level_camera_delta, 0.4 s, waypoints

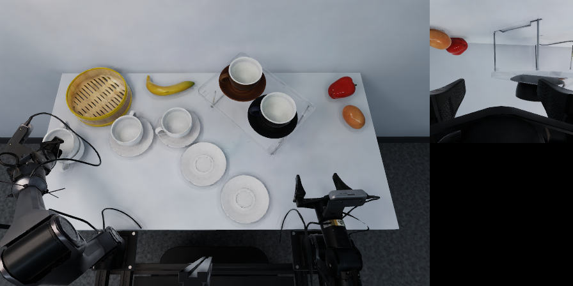R 290 737 186, -2 31 95, -100 4 -4, 99. L -503 757 260, -38 83 42, -49 20 -85, 34. Camera 881, 0 93 37, 100 0 0

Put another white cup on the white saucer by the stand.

R500500500500500500501 L479543514500498499501
